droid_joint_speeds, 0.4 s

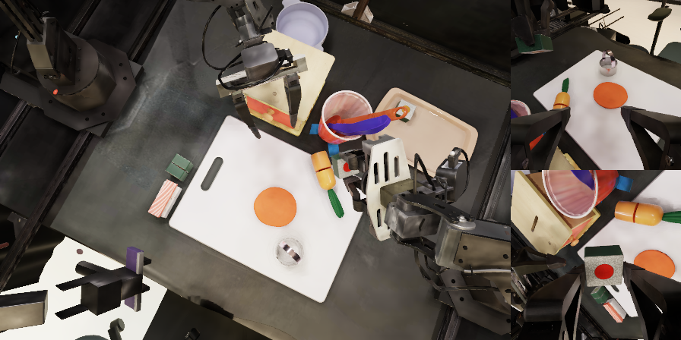R joints 10 -13 32 -34 52 165, 28 -99 185, 38 45 -81, -62 -53 -58, 36. L joints 30 9 26 -69 62 120, 49 40 152, -62 -60 -51, -67 74 -6, 57. Camera -137 -9 707, 18 8 -98, 43 -90 0

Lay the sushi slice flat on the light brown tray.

[-0.19, -0.29, 0.18, 0.29, 0.16, -0.09, 1.00, -0.03, -0.03, 0.00, 0.31, 0.06, 0.01, 0.00]
